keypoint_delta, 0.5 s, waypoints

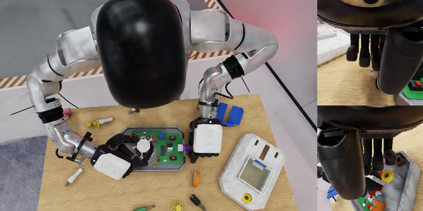R -55 659 135, 61 51 61, 70 0 -71, 45, tips 5 84 207, -10 179 199, -14 78 131, -32 80 122, -51 87 115. L 118 702 138, -49 87 7, 11 -1 99, 23, tips -58 -100 196, -70 -167 185, -50 -79 119, -66 -79 108, -83 -84 96. Camera 895, 0 92 40, 100 0 0

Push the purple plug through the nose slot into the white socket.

R500500500517500482483500517t500499500i500500500m500500500r500500500 L503500502499499511498497477t501505499i500495500r500500500l500500500
